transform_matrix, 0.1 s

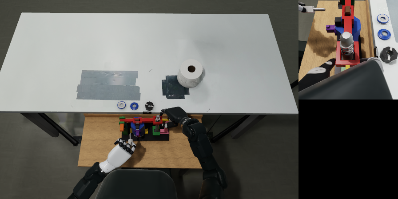R 470 -74 119, -6 72 -69, 100 6 -2, 39, tips -16 84 195, -9 137 188, -19 101 133, -40 110 125, -61 122 120. L 351 65 105, 62 -49 -61, 7 -74 67, 15, tips 60 103 162, 52 152 156, 50 112 118, 72 114 107, 94 120 97. Camera 77 -37 1145, 44 2 -90, 5 -100 0
right matrix: -0.029 0.998 -0.056 0.470 0.693 0.060 0.718 -0.074 0.720 -0.017 -0.693 0.119; gripper: 0.039; thumb: -0.016 0.084 0.195; index: -0.009 0.137 0.188; middle: -0.019 0.101 0.133; ring: -0.040 0.110 0.125; little: -0.061 0.122 0.120
left matrix: 0.777 0.073 0.625 0.351 0.462 -0.740 -0.489 0.065 0.427 0.669 -0.609 0.105; gripper: 0.015; thumb: 0.060 0.103 0.162; index: 0.052 0.152 0.156; middle: 0.050 0.112 0.118; ring: 0.072 0.114 0.107; little: 0.094 0.120 0.097

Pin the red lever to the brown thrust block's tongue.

right matrix: -0.029 0.998 -0.055 0.470 0.694 0.060 0.717 -0.074 0.719 -0.017 -0.695 0.119; gripper: 0.020; thumb: -0.016 0.083 0.195; index: -0.009 0.137 0.187
left matrix: 0.778 0.050 0.627 0.359 0.472 -0.706 -0.528 0.050 0.416 0.707 -0.572 0.114; gripper: 0.000
